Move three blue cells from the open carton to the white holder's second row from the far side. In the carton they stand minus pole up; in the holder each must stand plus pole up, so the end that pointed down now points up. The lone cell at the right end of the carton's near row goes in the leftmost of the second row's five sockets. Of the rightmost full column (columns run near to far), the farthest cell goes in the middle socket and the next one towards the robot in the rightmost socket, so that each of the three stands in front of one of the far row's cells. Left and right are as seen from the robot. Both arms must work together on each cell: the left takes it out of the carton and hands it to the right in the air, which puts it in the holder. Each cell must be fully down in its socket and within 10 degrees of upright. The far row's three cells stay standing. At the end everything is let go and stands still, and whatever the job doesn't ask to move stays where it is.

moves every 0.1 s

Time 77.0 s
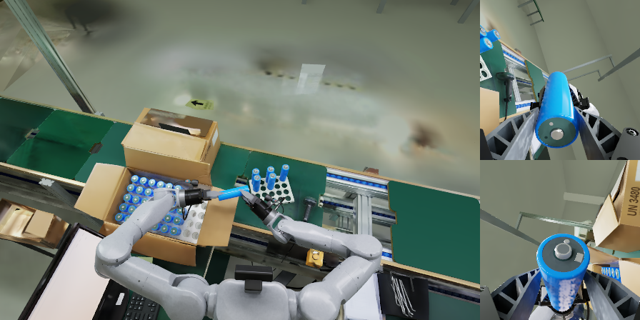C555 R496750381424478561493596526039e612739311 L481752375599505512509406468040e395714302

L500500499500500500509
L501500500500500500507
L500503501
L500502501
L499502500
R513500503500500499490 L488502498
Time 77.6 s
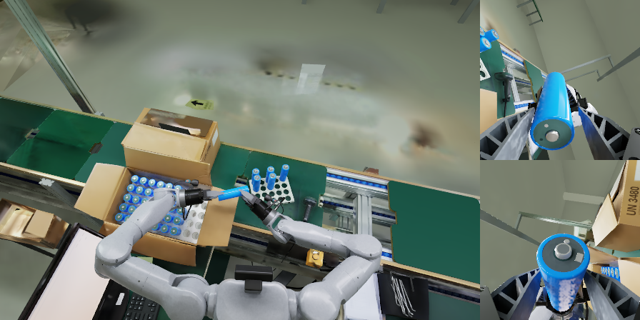C555 R496751381423479560493597525039e612739310 L481751375599505511508406467049e395714301

R526501507501500498490 L477502495
R542511521504501486490 L462501492500499500505
R549521530506502476490 L452500488500499499505
R555523537508503472490 L449499488500498499512
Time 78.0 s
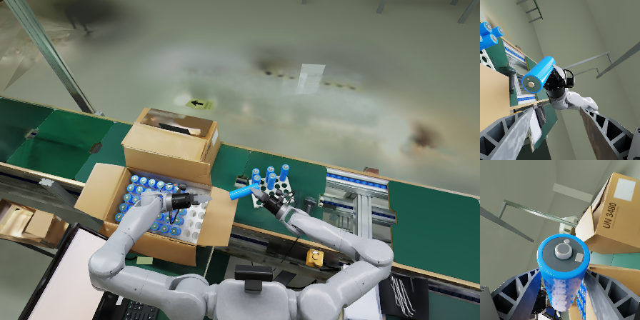C555 R511758389419494559516594531039e617734304 L466752369599506510509406468054e391720292

R554524537508502471490 L451499487500497499510e488530465
R555524538508502470490 L463498490501498499509e492525473
R554523538508502470490 L472498493501498499505
R553523538507502470490 L486500496
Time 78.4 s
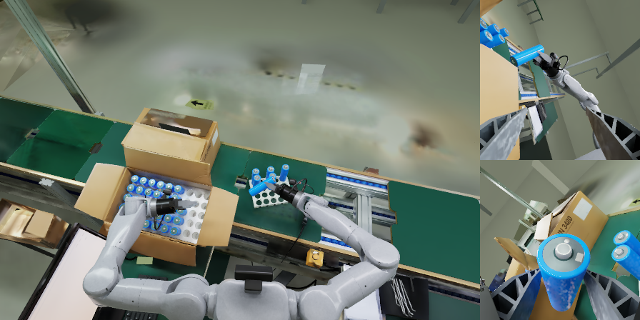C555 R529770402422519560549577540039e618729303 L454751364599505511509406467065e388728283

R552524537507502471490 L494500500
R550523536508501471490
R550524536507501470490
R545524535507501472490
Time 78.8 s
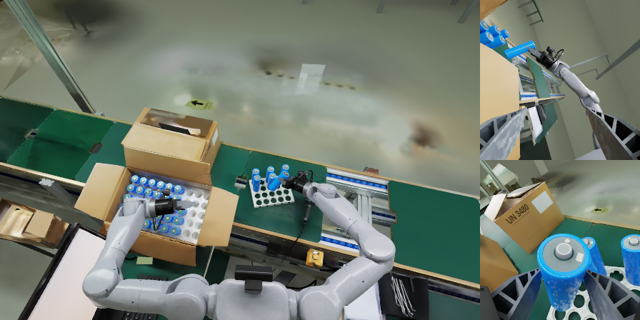C555 R552783418439546564579539547039e615725308 L452751364599505512509406467065e388728282

R540524533507501474490
R529526526505500480490
R519525522504500484490
R509531517503500487490
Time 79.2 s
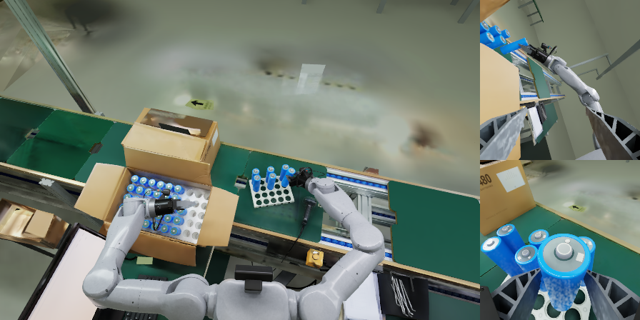C555 R563795429453556569586512549039e609726316 L452751364599505512509406467065e388728282

R503534515502500489490e486517516
R499532512501500492490e486517514
R498528511501501494490
R499515507501500496490
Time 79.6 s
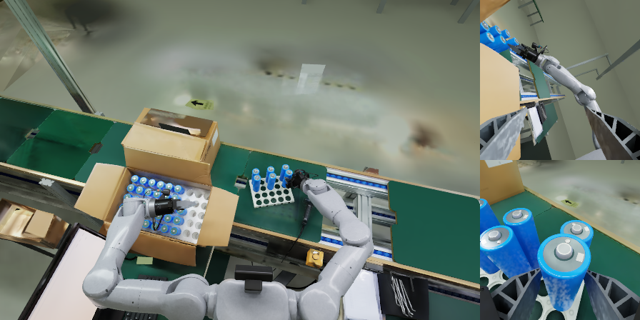C555 R563806433460559570587501549039e603731321 L452751364599505512509406467065e388728282

R500505502
R502498502
R502498502
R502498502
R502498501
R501498501
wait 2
R500503503
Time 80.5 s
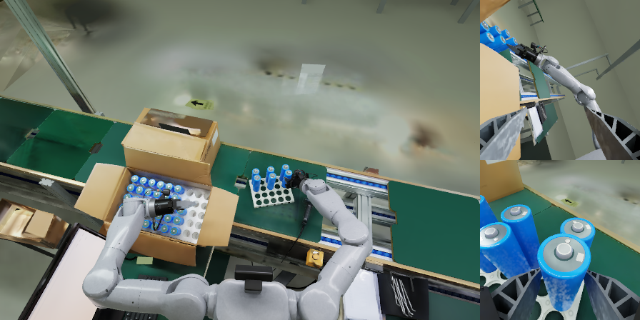C555 R563807434460559570587500549039e602732322 L452751364599505512509406467065e388728282

R499508506
R499510504
R498508501
R499504500
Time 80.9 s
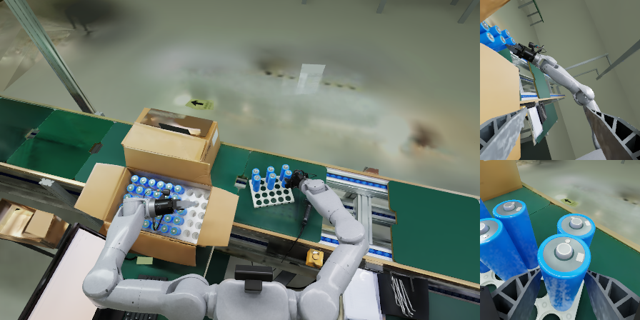C555 R563810435460559570587500549039e601734323 L452751364599505512509406467065e388728282

R499502500
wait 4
R499502500
R499503500
R499503499
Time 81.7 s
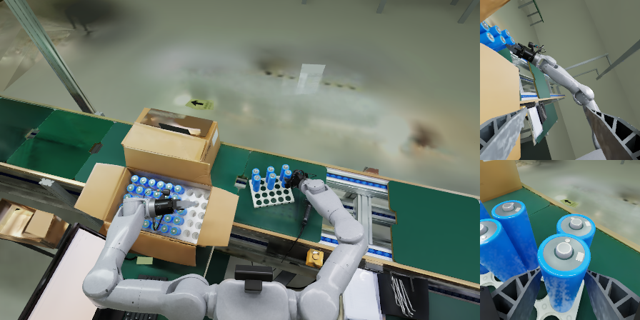C555 R563810435460559570587500549039e600734323 L452751364599505512509406467065e388728282

R500504499
R500504499500497500490
R499505498500494500490
R500505498500492499490
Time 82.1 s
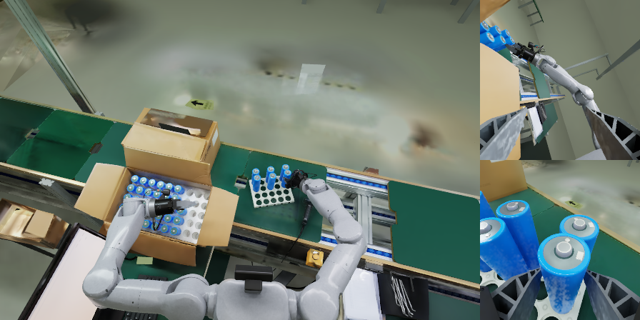C555 R562810435457558569585501553039e600735324 L452751364599505512509406467065e388728282

R501505498499491499490
R501506499499491499490
R501507499499491499490
R502509498499494498490
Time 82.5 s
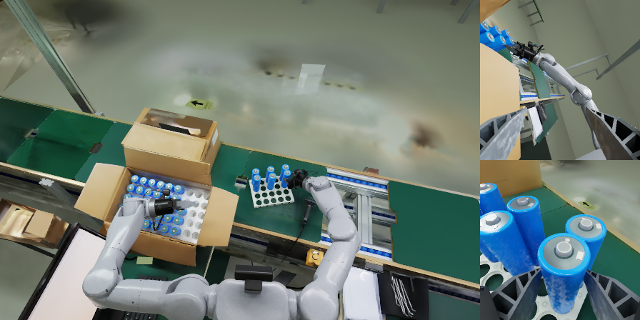C555 R562810435447558562577501564039e596738326 L452751364599505512509406467065e388728282

R502508499500497499490
R501505499
R501505499
R501505499
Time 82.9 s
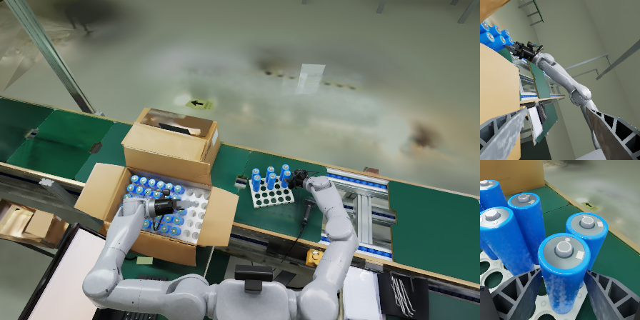C555 R562811435446558561575500566039e594739327 L452751364599505512509406467065e388728282

R502504498
R502504498
R502505498
R501504498
R502504498
R502504498499500499525
R502504498499500499525
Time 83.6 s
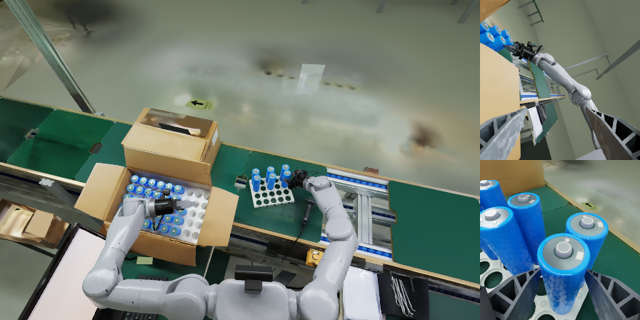C555 R562812435446558561575500566050e594739327 L452751364599505512509406467065e388728282

R502504498499500499521
hold
hold
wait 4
R505493495
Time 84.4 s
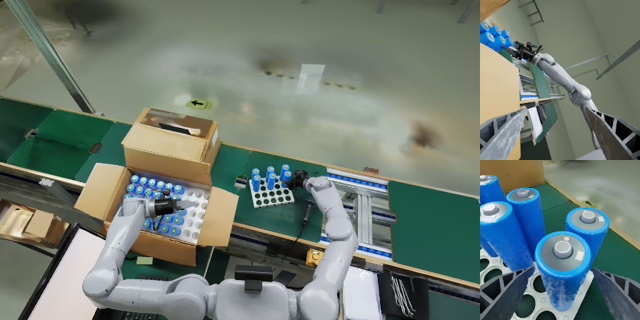C555 R562812434446559560575500567063e595738326 L452751364599505512509406467065e388728282

R509486489
R517473482
R522465477
R526457476
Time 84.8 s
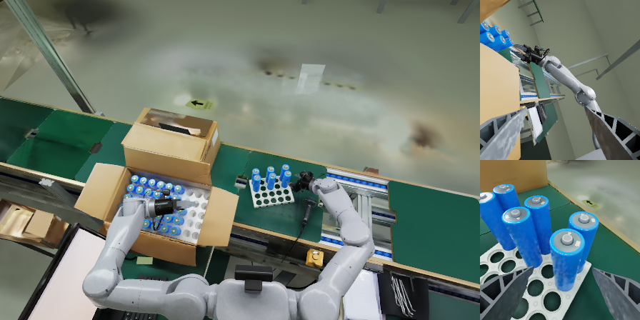C555 R568803426446560559574500567063e605730319 L452751364599505512509406467065e388728282

R526453475
R523455477
R521459480
R516468485
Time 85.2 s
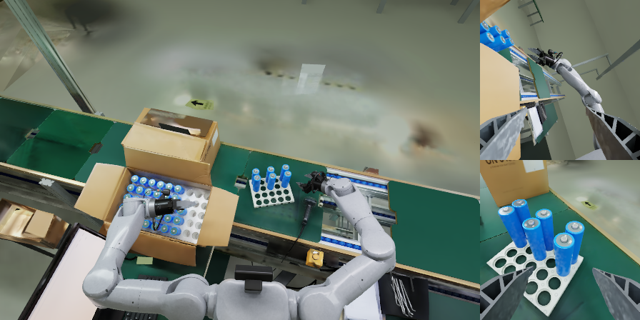C555 R576789418446560560575500567063e615722308 L452751364599505512509406467065e388728282

R512475489
R505487494
R501494499
hold
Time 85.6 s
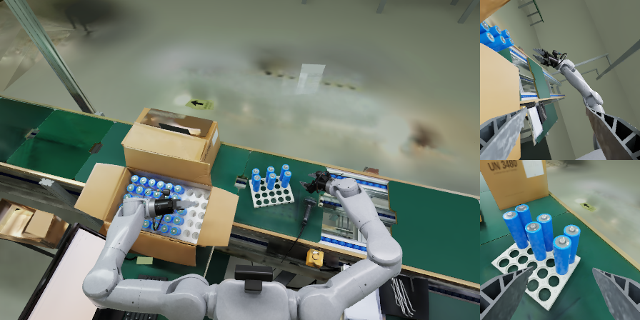C555 R579784415446559561575500566063e617720303 L452751364599505512509406467065e388728282

hold
hold
hold
hold
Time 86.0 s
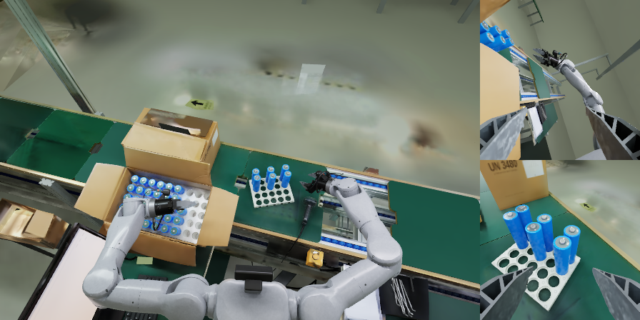C555 R579783415446559561575500566063e617720303 L452751364599505512509406467065e388728282

hold
hold
hold
hold
